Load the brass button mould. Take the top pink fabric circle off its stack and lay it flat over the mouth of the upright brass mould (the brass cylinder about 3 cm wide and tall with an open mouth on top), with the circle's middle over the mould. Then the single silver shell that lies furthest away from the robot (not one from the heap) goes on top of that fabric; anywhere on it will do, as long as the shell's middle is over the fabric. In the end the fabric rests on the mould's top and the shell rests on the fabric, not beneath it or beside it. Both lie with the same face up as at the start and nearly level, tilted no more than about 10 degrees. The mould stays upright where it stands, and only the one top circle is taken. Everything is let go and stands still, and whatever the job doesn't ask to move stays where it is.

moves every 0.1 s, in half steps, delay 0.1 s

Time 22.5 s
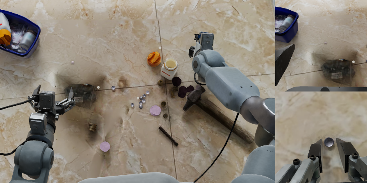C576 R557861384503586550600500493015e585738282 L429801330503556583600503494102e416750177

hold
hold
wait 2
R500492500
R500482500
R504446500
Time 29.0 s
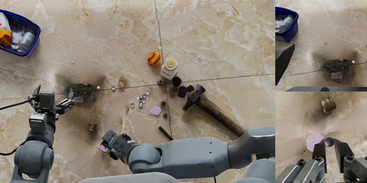C576 R470847288458586529558501582014e585747270 L429801330503556583600503494102e416750177

R487504488500496498500
R489504489
R490502487500496500500e487496521
R490502487e487492523
R489502493502496500500
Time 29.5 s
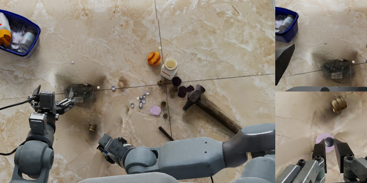C576 R467847285458587527555501583014e582747272 L429801330503556583600503494102e416750177

R493502495
hold
hold
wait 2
R500508498
R500516500
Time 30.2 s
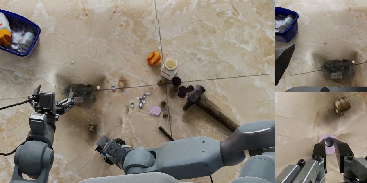C576 R466848284457586527554500584014e581747273 L429801330503556583600503494102e416750177

R500518498
R500518498
R500512496e493496511
R502512498e492496513
R502512502
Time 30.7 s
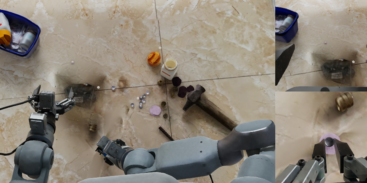C576 R465851284457586527554500584014e579748274 L429801330503556583600503494102e416750177

R502512500
R502508498
R500504498498500500509
R500502498498500500509
R500500498500500500507
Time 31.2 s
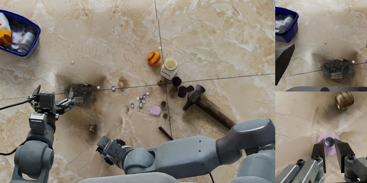C576 R466853284457586527554501584020e579748274 L429801330503556583600503494102e416750177

hold
hold
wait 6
R500488500
R500476500
R506452499500500500538
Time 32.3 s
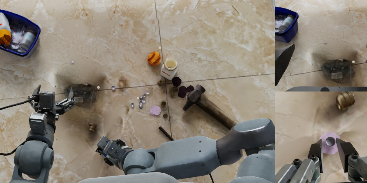C576 R465852283457586527554500584022e580747274 L429801330503556583600503494102e416750177

R512432499500500500538
R522424489500500500527
R529424479500500502509
R520456482e527478509
R505484495e506488513
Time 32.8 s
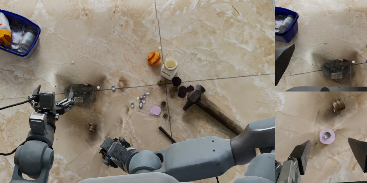C576 R471836280457586527554501584059e587743275 L429801330503556583600503494102e416750177

hold
hold
hold
hold
hold
